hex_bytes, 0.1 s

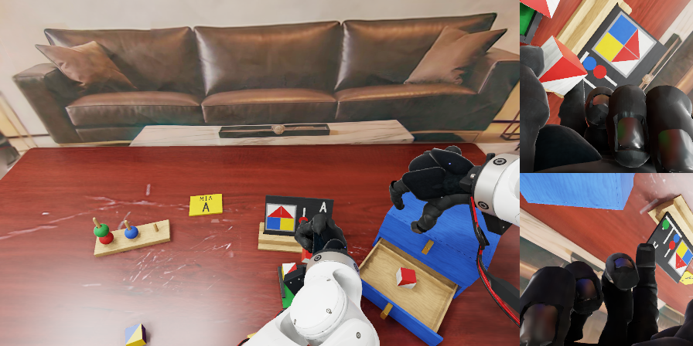R 267 399 316, -13 98 -14, 7 -13 -99, 44, tips -61 -128 167, -32 -177 166, -30 -151 102, -14 -149 95, -3 -130 70. L 107 536 325, -13 96 26, 15 -24 96, 26, tips -25 137 201, -10 163 189, -1 133 118, 2 131 100, 14 126 83. Camera 616, 0 68 73, 100 0 0

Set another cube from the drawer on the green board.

87B86C82C8177F98748058008008008008008008008008008008008008008008008067E381986D7C17B4E7B800800800800800800800800800800800800800800800
